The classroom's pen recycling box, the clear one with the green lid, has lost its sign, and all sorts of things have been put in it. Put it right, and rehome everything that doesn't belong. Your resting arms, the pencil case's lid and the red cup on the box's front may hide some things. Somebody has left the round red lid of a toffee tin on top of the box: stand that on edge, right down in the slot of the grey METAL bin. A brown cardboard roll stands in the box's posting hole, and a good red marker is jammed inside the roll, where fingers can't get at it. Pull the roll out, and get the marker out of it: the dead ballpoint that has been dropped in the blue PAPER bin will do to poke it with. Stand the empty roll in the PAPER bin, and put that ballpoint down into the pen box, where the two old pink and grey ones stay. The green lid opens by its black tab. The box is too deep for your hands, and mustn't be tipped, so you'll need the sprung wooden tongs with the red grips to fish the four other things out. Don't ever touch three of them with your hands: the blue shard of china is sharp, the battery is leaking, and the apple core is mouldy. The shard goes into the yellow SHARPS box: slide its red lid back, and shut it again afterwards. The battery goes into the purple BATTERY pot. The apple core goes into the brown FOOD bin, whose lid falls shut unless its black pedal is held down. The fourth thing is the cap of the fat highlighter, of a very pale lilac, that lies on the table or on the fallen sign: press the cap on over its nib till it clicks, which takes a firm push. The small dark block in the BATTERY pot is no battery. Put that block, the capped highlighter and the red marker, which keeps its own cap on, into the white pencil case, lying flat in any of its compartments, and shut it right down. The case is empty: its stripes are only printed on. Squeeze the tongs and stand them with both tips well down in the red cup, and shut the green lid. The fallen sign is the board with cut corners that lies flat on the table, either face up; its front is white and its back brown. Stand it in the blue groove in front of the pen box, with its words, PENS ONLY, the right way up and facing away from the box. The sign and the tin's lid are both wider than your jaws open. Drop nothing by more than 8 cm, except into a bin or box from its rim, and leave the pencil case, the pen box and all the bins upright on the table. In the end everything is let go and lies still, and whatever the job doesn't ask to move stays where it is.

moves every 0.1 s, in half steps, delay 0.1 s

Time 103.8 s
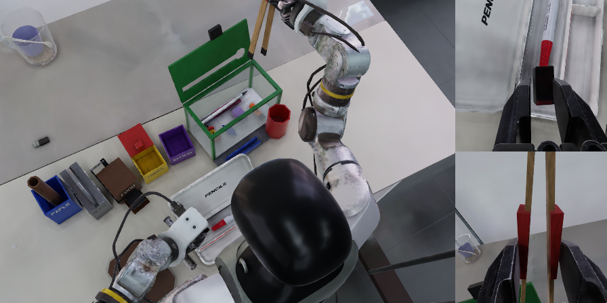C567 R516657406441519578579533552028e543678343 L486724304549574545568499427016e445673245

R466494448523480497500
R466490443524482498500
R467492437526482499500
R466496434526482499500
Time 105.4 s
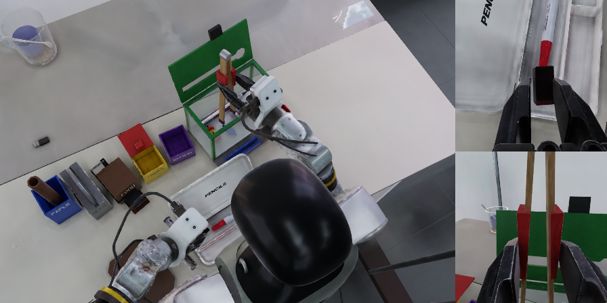C567 R495679370428500569569502572028e550709313 L486724304549574546568499427016e445672245

R512524500505516503500
R512516503505514503500
R511512504505514503500
R511506504503512502500
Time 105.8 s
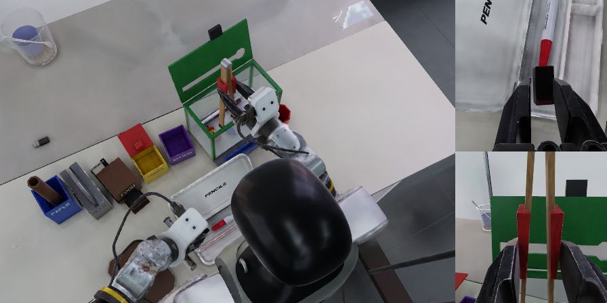C567 R495685370433499574574501567028e552711307 L486724304549574545568499427016e445671245

R512506503503510502500e513500489
R514506504503510502500e515500490
R512508503503510502500
R512504503503508502500
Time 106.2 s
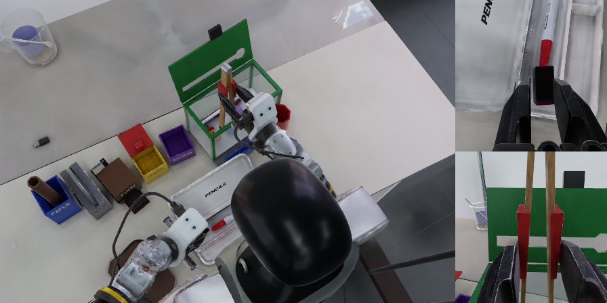C567 R495687369436499577577501564028e553711305 L486724304549574546568499427016e445671245

R513500505503506502500
R512494507503506502500
R514492508503506502500
R515492506502506501500
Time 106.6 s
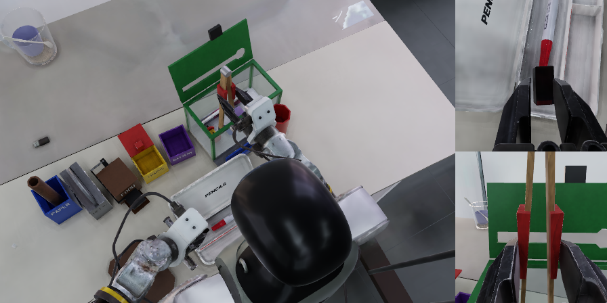C567 R495689369436498577577500564028e554711304 L486724304549574546568499427016e445671245

R515490506502506501500
R515492506502506501500
R510492506
R509494505
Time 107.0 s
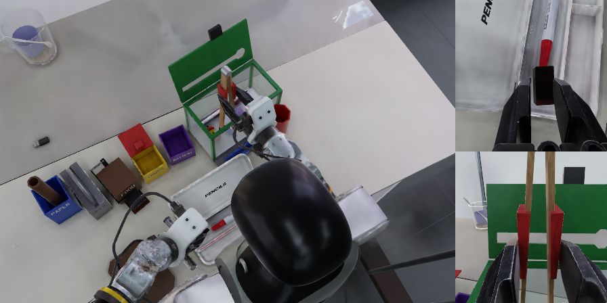C567 R496688369437498578578500563028e554711304 L486724304549574546568499427016e445671245

R505496503
hold
hold
hold
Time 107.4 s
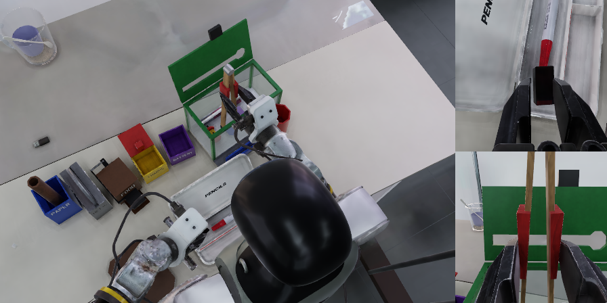C567 R497687369438497578578500562028e554711304 L486724304549574546568499427016e445671245

hold
R500514500 L502508501
R501524498 L501516503
R498528499 L499520502501500498490
R495518497 L497516501
R495514497 L500512500
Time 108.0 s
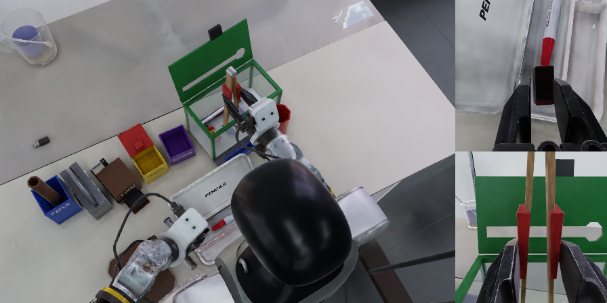C567 R498691370440498580580500560028e555711302 L486726305549574546569499428016e445673246

R495514497 L503512499
R495518497 L503512499
R495518497 L502512497
R496518495 L502514497
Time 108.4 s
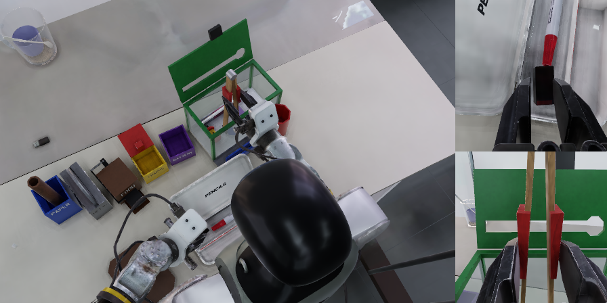C567 R498693370440497580580500560028e556711301 L486728305550574546569499428016e445675246

R496512495 L504510498
R493506496 L504506498
R493504496 L502502497
R495502497
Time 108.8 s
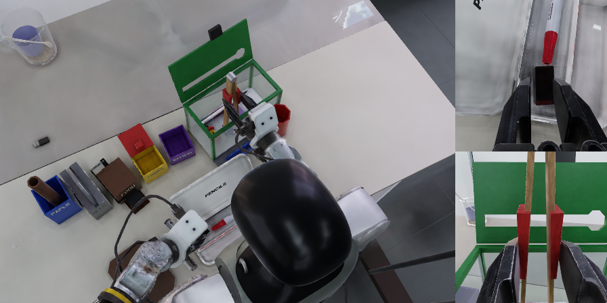C567 R498695370440497580580500560028e556711300 L486729305550574546569499428016e445676245

R495500497
R495500497
R495500497
R497500498
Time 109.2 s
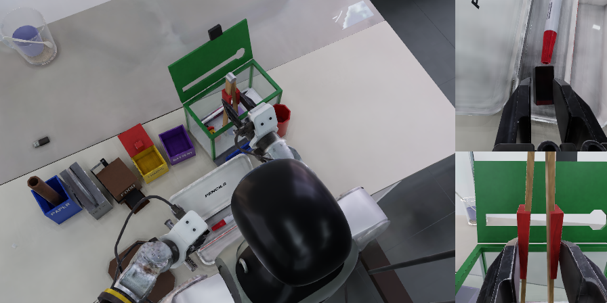C567 R498695370439497579579500561028e556711300 L486730304550574546569499427016e446676245

hold
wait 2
R500500500500502500490
hold
R500500500500502500475
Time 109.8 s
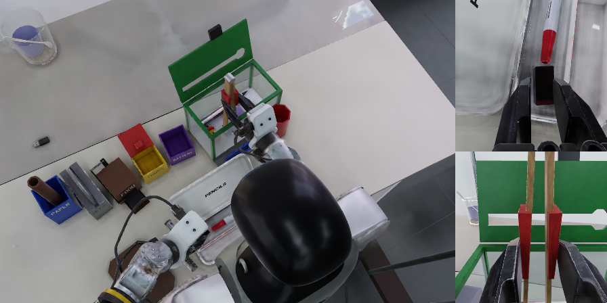C567 R497695370439498579579500561025e556711300 L486730304550574546569499427016e446676245

R502500501500500500477
R502500501500500500477
R500500500500500500477
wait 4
R499470502 L502500501500500500514
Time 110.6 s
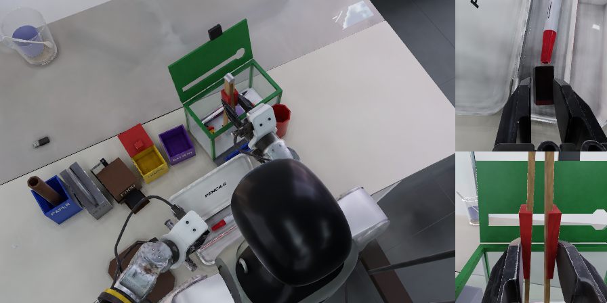C567 R497695370439497579579500561023e555711300 L486730304550574546569499427016e446676245

R501440503 L502500501500500500511
R503444502 L500500500500500500508
R506446506
R502440508
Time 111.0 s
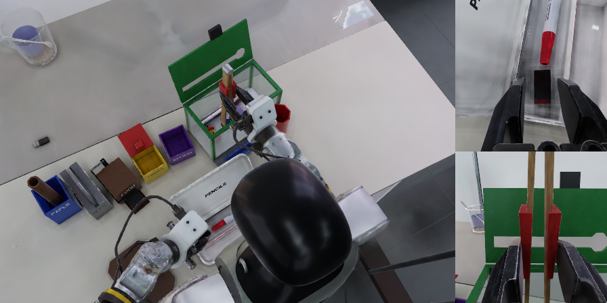C567 R496686370438496578579500562023e553711305 L486729304550573546569499427025e446676245

R502424508
R506456506495504497490
R504444509493504496490 L497472498
R500416512495502497490 L496444495
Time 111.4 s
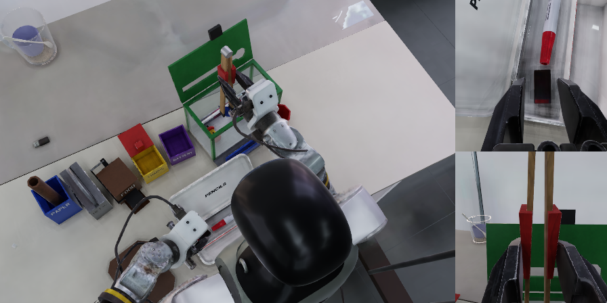C567 R495674371438496579579499562023e545708315 L486729304550574546569499427025e445675245

R477422508494492499490 L491424504499494495500
R460466505489482496490 L486420517499490490500
R456494504487480495490 L486432524500488488500
R448498486492478498490 L479442536499484486500
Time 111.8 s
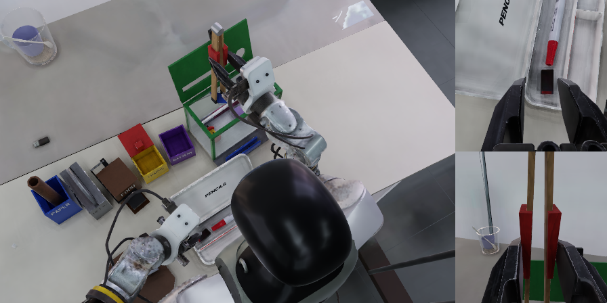C567 R489659371432496573573501568023e533699327 L482716306548574547572497430025e445664245

R440504468493474500490 L468448546498478483500
R438504459496472500490e491496499 L458454549497474485500
R435498453497468501490e494494503 L454462547496472486500
R433498448497468501490 L447466548498472487500
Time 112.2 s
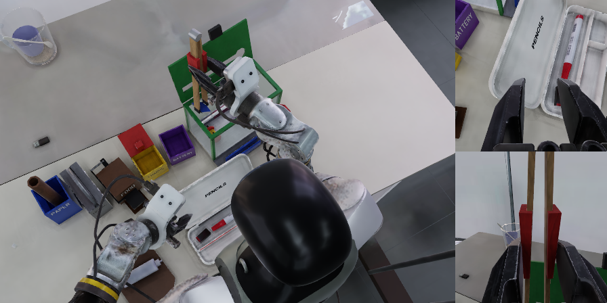C567 R481660366423498564564504577023e530697327 L478709313549570552578491438025e444662247

R434500446497468501490 L446470545497472489500
R433504448500468500490 L441482542500468496500
R431510448500466500490 L438494540503466499500
R438512452499470502490 L440500537503470502500
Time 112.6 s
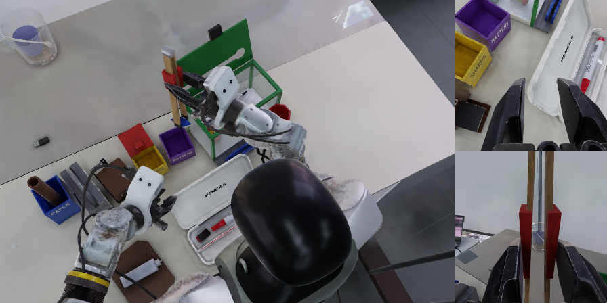C567 R470660357412498548548504587023e529697326 L469705320543569559587487452025e443664249

R438524459500470500490 L437508533506470506500
R436532463503468499490 L433520528506468510500
R444530472504472500490 L440520523506472510500
R451540481504474500490 L445524519508474509500
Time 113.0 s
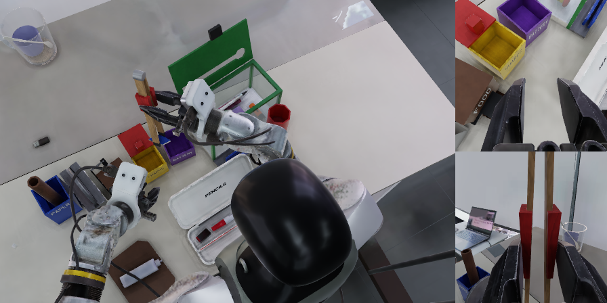C567 R458665348404498530529504595023e530698325 L460708325530569566594491467025e443667250

R455546486504476500490 L448528514511474509500
R459548488505478499490 L454528512511476509500
R472530493504486500490 L465512512509482508500
R485528498502492501490 L475512507509486505500
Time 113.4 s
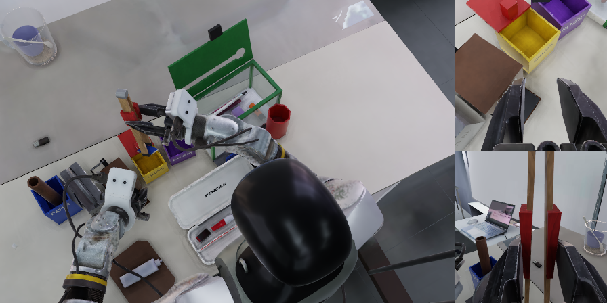C567 R451673345401499515515502599023e532700325 L452714326517567572598496480025e443670249

R494528503 L479518500510486503500
R498528503 L482518499511486502500
R498522503 L486512501511488502500
R498516503 L486506504508492502500
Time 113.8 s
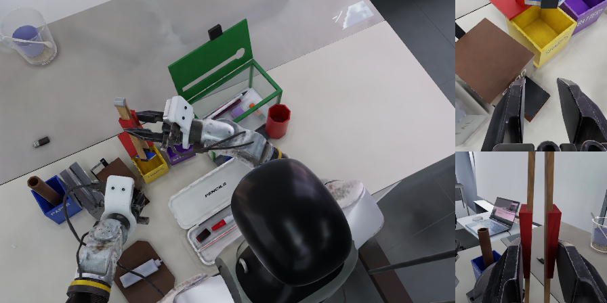C567 R449679345401499513513502599023e533701323 L450718325511565575599497488025e444673247

R498514503502500501490 L487506502508492502500
R498512503 L487508502505492503500
R498512503 L488508500505492503500
R500514504 L488508500505494503500
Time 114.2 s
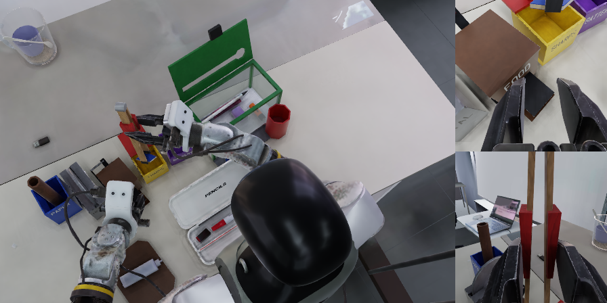C567 R449682344401499512512501599023e534702322 L449721325508563578600498492025e445674246

R500508504 L488504500504494500500
L492500502
R501496503 L494496503
R501496503 L494496503
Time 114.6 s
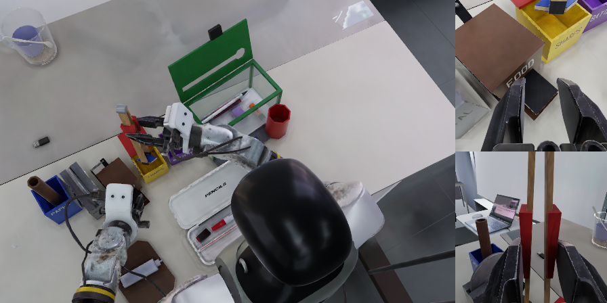C567 R449684345401499512512501599023e535703322 L448722325506562578600498494025e445675246

R501496503 L494496503
R501496503 L495496504
L495496504
L496496502
L496496502
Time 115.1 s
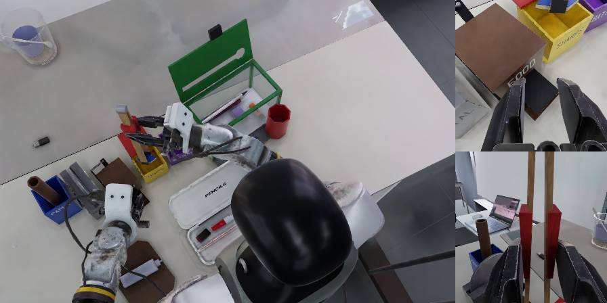C567 R449684345401499512512501599023e535703322 L448722325506562578600498495025e445675246

L499496502
hold
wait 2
R500514500502498501490
R500528500
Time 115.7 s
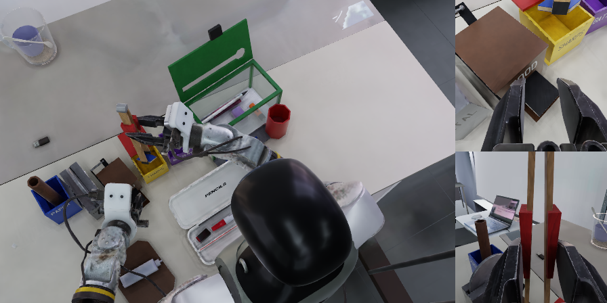C567 R449684345401498513512501599023e535703321 L448721325505561579600498495025e445675246

R500534500
R499524497
R500518496
R500518496
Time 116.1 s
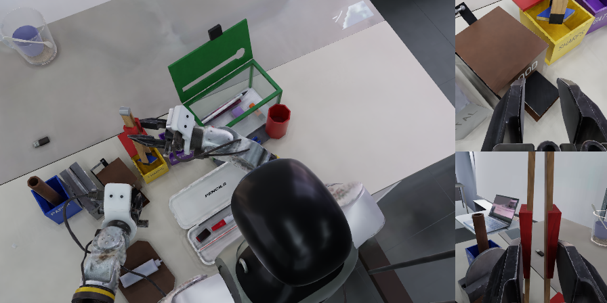C567 R449688346401498512512501599023e536704320 L448721325505561579600498495025e445675246

R500522496
R499520497
R500520496
R500520496
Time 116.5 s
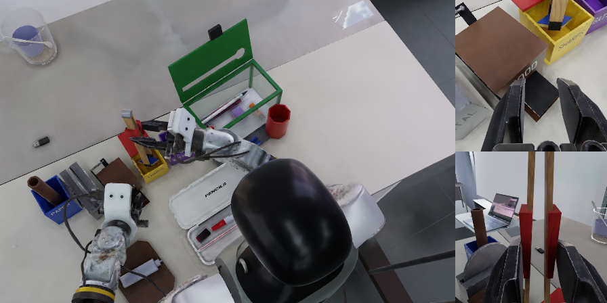C567 R449691346401498513512501599023e536704320 L448721325505561579600498495025e445675246

R499514495
R499508495
R499504495
R500504493
